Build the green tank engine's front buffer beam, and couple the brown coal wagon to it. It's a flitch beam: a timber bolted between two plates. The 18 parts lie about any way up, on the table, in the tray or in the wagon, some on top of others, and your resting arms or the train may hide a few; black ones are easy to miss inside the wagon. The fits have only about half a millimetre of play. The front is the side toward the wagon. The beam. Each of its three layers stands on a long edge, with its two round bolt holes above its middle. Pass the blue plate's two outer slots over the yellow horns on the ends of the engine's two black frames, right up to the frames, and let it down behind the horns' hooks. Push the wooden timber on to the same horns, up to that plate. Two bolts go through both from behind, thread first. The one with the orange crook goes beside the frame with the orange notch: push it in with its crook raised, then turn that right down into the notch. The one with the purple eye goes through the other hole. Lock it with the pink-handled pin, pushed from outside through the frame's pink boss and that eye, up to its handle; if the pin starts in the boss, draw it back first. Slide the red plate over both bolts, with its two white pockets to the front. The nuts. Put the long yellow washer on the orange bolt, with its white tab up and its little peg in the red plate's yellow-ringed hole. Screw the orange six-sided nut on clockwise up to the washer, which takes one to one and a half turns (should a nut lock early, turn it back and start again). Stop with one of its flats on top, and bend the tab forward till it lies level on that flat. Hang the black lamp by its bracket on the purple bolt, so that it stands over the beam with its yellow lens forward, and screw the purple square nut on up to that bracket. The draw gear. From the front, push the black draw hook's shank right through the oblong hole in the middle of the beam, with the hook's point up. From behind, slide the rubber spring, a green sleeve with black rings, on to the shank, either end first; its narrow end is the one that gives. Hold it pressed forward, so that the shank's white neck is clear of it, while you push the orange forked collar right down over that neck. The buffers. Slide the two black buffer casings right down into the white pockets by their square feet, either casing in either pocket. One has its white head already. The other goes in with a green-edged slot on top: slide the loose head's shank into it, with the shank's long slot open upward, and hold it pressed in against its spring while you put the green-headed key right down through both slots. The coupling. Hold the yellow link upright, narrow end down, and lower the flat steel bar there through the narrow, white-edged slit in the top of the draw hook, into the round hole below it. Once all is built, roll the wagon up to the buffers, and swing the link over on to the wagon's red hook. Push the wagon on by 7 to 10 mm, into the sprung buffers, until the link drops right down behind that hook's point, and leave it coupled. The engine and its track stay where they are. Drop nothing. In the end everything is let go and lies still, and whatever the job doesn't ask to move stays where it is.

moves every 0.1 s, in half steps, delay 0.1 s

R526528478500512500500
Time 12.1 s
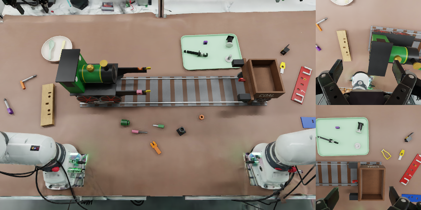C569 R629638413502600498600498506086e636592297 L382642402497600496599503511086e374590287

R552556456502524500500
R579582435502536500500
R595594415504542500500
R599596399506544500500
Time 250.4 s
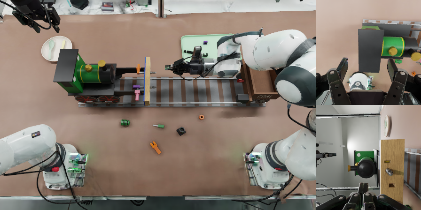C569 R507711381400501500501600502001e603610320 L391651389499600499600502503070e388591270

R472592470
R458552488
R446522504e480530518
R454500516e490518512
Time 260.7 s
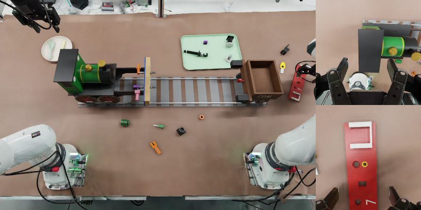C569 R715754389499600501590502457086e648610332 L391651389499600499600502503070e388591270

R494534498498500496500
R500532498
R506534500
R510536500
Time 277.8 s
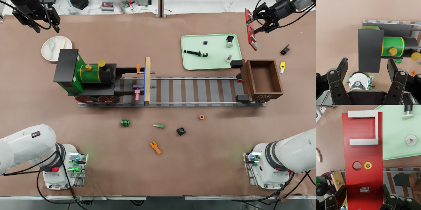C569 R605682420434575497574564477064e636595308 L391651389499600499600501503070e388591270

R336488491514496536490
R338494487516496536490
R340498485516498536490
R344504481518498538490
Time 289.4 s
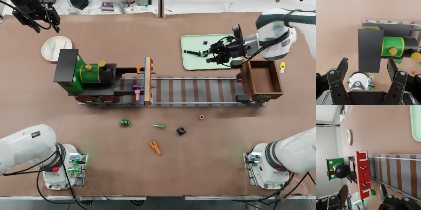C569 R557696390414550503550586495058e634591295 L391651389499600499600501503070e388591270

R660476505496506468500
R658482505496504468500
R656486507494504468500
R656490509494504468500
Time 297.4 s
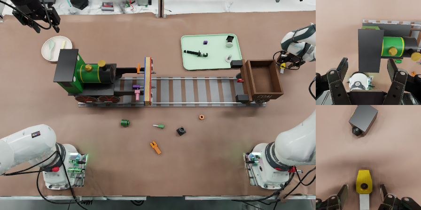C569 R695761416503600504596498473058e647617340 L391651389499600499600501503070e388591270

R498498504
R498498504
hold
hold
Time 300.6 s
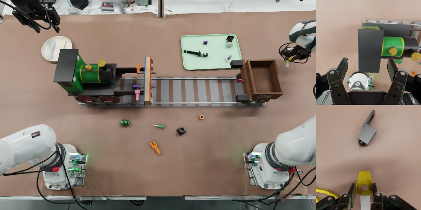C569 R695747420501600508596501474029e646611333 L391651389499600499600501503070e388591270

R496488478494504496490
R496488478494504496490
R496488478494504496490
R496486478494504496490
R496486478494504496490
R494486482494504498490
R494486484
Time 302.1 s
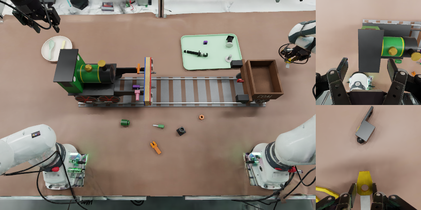C569 R695747418503600506596499473029e645610333 L391651389499600499600501503070e388591270

R496490490
R498496492
R500500496
hold
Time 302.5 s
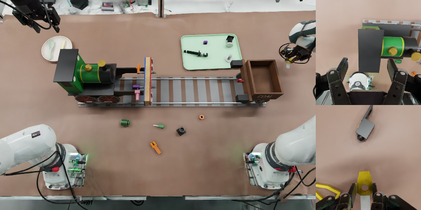C569 R695745417503600505596499472029e645609332 L391651389499600499600501503070e388591270

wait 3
R494500504502502502490e500500500
R472496512504506506490e496498498
R436488523506514514490e490492492
R388476537508524524490e482486486
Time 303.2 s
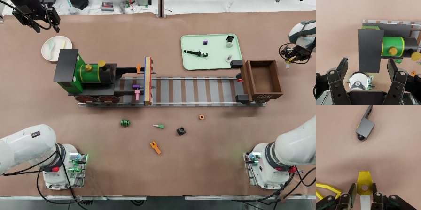C569 R694745417502600505596499471029e644609331 L391651389499600499600501503070e388591270

R340462549510534534490e476480478
R297448554510542544490e470474470
R261432556508548554490e466470462
R232414550505552562490e466468456
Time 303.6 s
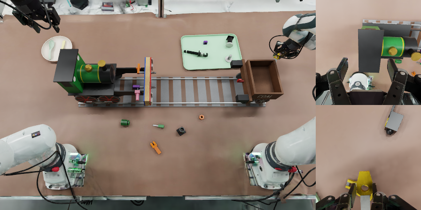C569 R671740423488599508588515455029e641606329 L391651389499600499600501503070e388591270

R306434534504536546490e478476466
R290420524500536552490e478474462
R260402514491542562490e478474456
R206372505483546576490e474470448
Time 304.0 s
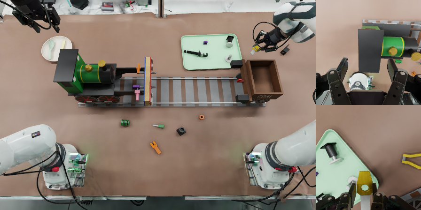C569 R635729428464592513570536438029e636602323 L391651389499600499600501503070e388591270

R276396502487534556490e480478458
R262376490483530560490e480476452
R246354472475532568490e482476448
R310386476479524556490e490482460
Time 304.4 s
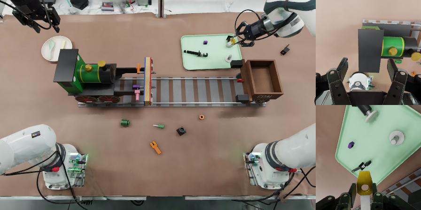C569 R595711427439578514543548424029e632599316 L391651389499600499600501503070e388591270

R288362458473522558490e488480454
R275336440465520566490e490480448
R328370452472516554490e492484460
R317348434467512556490e494484454
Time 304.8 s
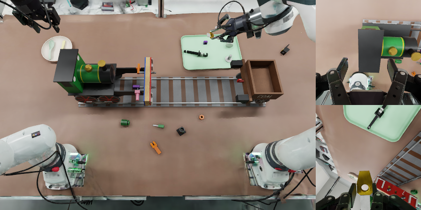C569 R561690420419558510521544413029e630596309 L391651389499600499600501503070e388591270

R315330420459510560490e496484450
R301304400451506566490e496484446
R361354427466504548490e498488458
R377356423466502544490e502488458
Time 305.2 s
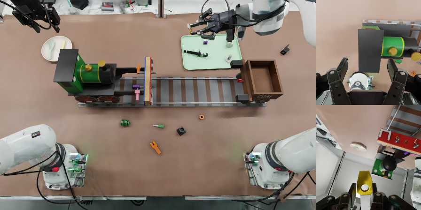C569 R532666406406533501509529405029e628593302 L391651389499600499600501503070e388591270

R393356423464500544490e502490460
R395350417460498546490e502492462
R409362421464496542490e502492464
R431388437470498534490e502494470
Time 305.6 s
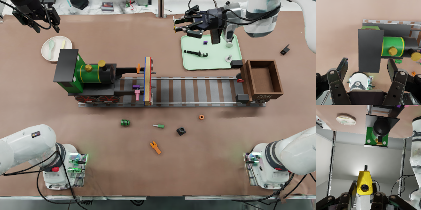C569 R514644391401512493508512401029e629592296 L391651389499600499600501503070e388591270

R460422466480500524490e502496480
R486456494488504514490e502498490
R500478514492506510490
R504486522496508508490
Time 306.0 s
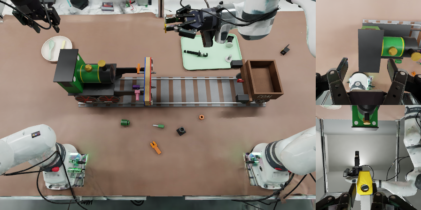C569 R506633382401502488512503401029e629591292 L391651389499600499600501503070e388591270

R504490524496508508490
R504488524498508508490
R504488524498508508490
R504488524498508506490
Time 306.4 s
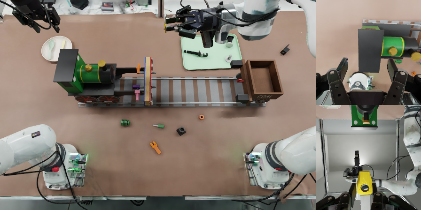C569 R506633381401502488512502401029e629591292 L391651389499600499600501503070e388591270

R504488524498508506490
R504488524498508506490
R504488524498508506490
R504488524498508506490
R504492522500508506490
R502496516500506504490
R498500510
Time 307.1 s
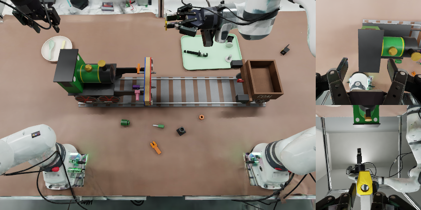C569 R507632383400499491509500400029e629591292 L391651389499600499600501503070e388591270

R496502504
R496504504
R496504504
R496504504
R496504504
R496504504
R496504502
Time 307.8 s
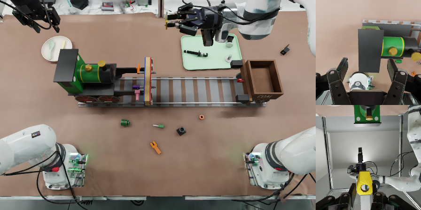C569 R507631384400498492508500400029e629591292 L391651389499600499600501503070e388591270

R496504504
R496504504
R498504504
R498504504
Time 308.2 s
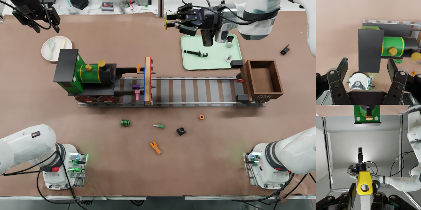C569 R507631384400498492508500400029e629591292 L391651389499600499600501503070e388591270

R498504504
R498546504
R498590506
R496630506
R494652510
R492656510
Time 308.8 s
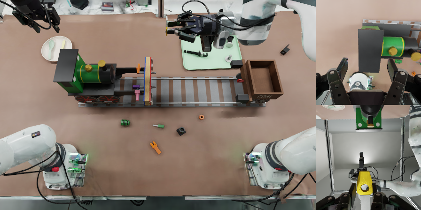C569 R508643384400500493507501400029e628592295 L391651389499600499600501503070e388591270

R492650510
R492646510
R494642510504496504490
R494642510504496504490
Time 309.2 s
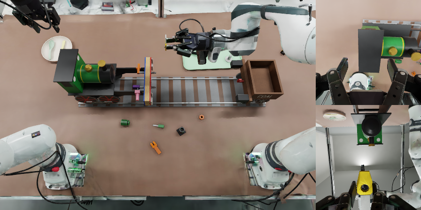C569 R507663384400500494506500400029e623595304 L391651389499600499600501503070e388591270

R494642510
R492642510
R492644512
R490644516
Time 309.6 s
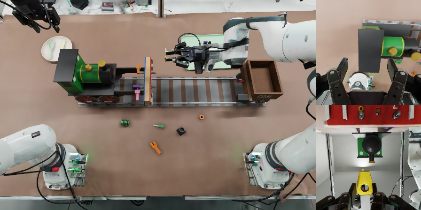C569 R508687384400500493507501400029e617602316 L391651389499600499600501503070e388591270

R488644518
R488646520
R486648520
R474626518
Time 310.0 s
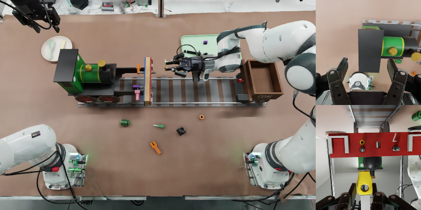C569 R508706384400500493507501400029e612610326 L391651389499600499600501503070e388591270

R462604518
R448564514
R436534509504496502490
R446514504504496502490
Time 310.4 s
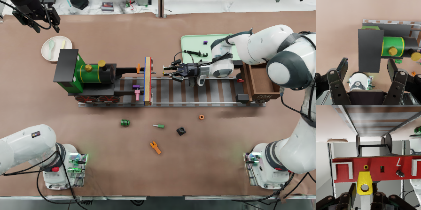C569 R505722386400499494506500400029e607622336 L391651389499600499600501503070e388591270

R460508500504496500490
R476512500
R486516500
R488518500
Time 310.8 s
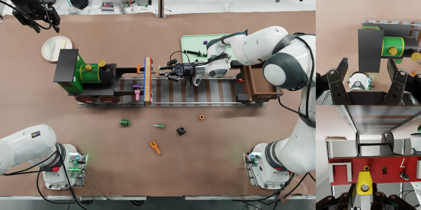C569 R500722386400498493507502400029e605624337 L391651389499600499600501503070e388591270

R490518500
R490518500
R490518500
R490518500
R490518500
R488516500
R490514500
R494510500
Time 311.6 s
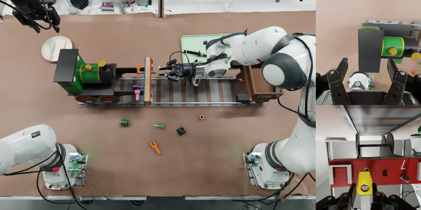C569 R500723386400498493507502400029e605624337 L391651389499600499600501503070e388591270

R498506500
hold
hold
hold
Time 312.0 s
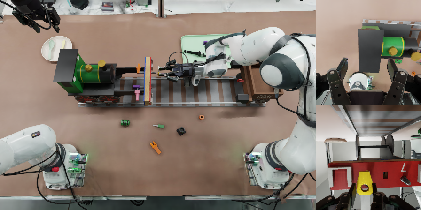C569 R499724387400499493507502400029e604625337 L391651389499600499600501503070e388591270

hold
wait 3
R496498498500504502490
R490496494498510504490
R490496494498510504490
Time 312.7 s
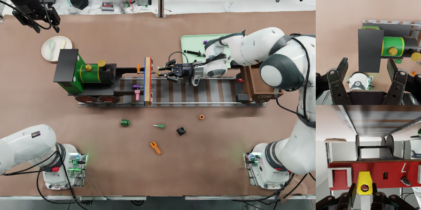C569 R499724387400499492508502400029e604625337 L391651389499600499600501503070e388591270

R494498490498508502490
R500500490
R504498492
R506498494
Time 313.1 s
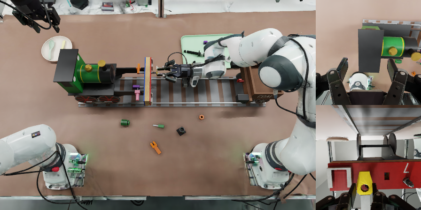C569 R497724387400497495505502400029e603625337 L391651389499600499600501503070e388591270

R506498494
R506498494
R506498494
R506498494
R504494494
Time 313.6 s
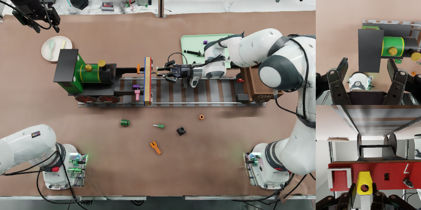C569 R497724386400498496504502400029e603625337 L391651389499600499600501503070e388591270

R504492498
R504490500
R506488502
R506488502
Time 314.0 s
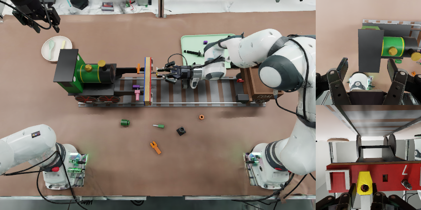C569 R497725386400498497503501400029e603625337 L391651389499600499600501503070e388591270

R506488502
R506488502
R506488502
R504490502
R504492500
R502496498
hold
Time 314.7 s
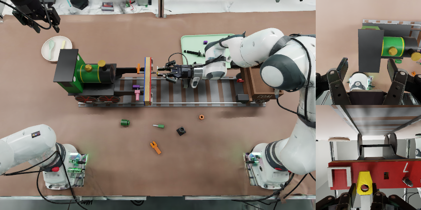C569 R498723386400497497503502400029e604624336 L391651389499600499600501503070e388591270

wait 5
R494500498
R488498496
R484498496
R486498498
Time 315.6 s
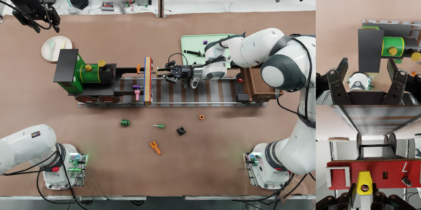C569 R497723385400497497503501400029e604624336 L391651389499600499600501503070e388591270

R490498502
R492500504
R494500506
R494500506
R494500506
R494500506
R494502504
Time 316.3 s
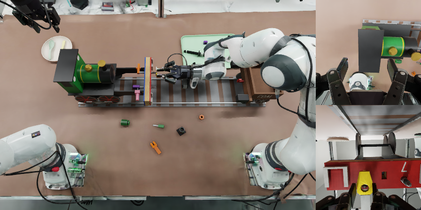C569 R497723385400497497503501400029e604624336 L391651389499600499600501503070e388591270

R494502504
R494502502
R494504500
R496504500
R496504500
R496504500
R496504500
R496504500
R496504500
R496504500
R496504502
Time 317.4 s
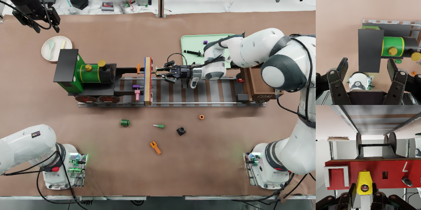C569 R496723385400497497503501400029e604624336 L391651389499600499600501503070e388591270

R498504502
R500504502
R500504502
R502504502
R502504502
R502504502
R496504502
R490504502
R488504502
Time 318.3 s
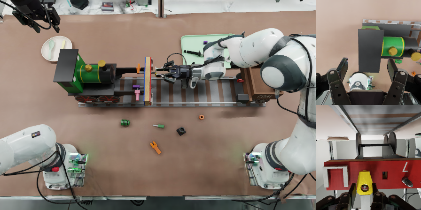C569 R495723385400498497503502400029e603624336 L391651389499600499600501503070e388591270

R490506502
R494506502
R496506504
R496506502
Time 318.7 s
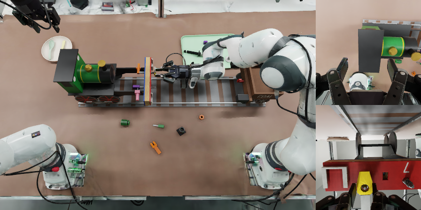C569 R494723385400498497503502400029e603624335 L391651389499600499600501503070e388591270

R496506502
R496506502
R498506502
R498506502
R498506502
R498506502
R498506502
R498506502
R498504502
hold
R494500502
R490500502
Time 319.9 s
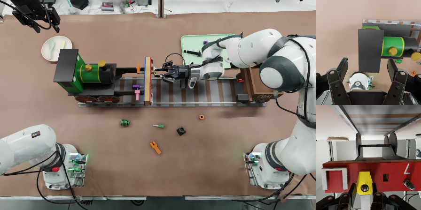C569 R494723385400498497503502400029e602625336 L391651389499600499600501503070e388591270

R488500502
R486502502
R482502502
R482502502
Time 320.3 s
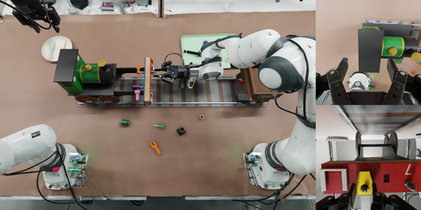C569 R493723385400497497503502400029e602625336 L391651389499600499600501503070e388591270

R482502502
R480502502
R482502500
R478502500
